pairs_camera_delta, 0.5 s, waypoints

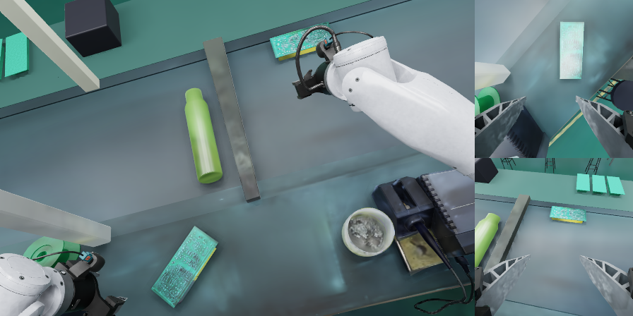R 181 -175 773, -5 -20 98, 92 -38 -3, 82. L -263 269 707, 22 29 93, 81 48 -34, 81. Camera 857, -17 -36 -92

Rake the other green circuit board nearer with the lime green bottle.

L: position x=-14 y=+5 z=-5 rotation rx=-0.2 ry=-0.2 rz=-0.1 grip=+1
